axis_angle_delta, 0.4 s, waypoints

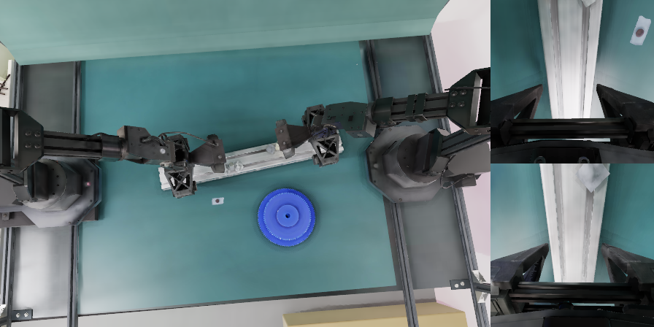R 72 -227 27, -1 0 -100, 99 16 -1, 73. L 21 127 33, 0 -4 -100, -99 -15 1, 73. Camera -172 -28 989, 21 -1 -98, -7 -100 -1

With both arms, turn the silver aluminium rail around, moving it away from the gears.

right rotation: 0.92 -0.34 0.21 0.5; gripper: 7.4
left position: -0.3 0.8 -0.8; rotation: 0.96 0.12 -0.27 1.7
